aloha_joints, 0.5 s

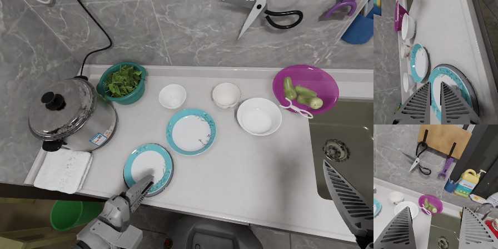R joints -70 13 -26 -168 -103 -61 69, 455 -242 369, 92 -8 -37, 6 -93 35, 118. L joints 104 47 -8 -136 52 11 -23, 401 230 83, 76 -25 -60, -59 14 -80, 22. Camera 357 1 694, 39 20 -90, 16 -98 -15
[1.823, 0.820, -0.132, -2.382, 0.908, 0.194, -0.399, 0.19, -1.220, 0.220, -0.448, -2.924, -1.795, -1.072, 1.213, 0.99]

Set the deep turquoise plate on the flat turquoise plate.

[1.399, 0.767, 0.237, -2.420, 1.104, 0.461, -0.776, 0.26, -1.220, 0.220, -0.448, -2.924, -1.795, -1.072, 1.213, 0.99]
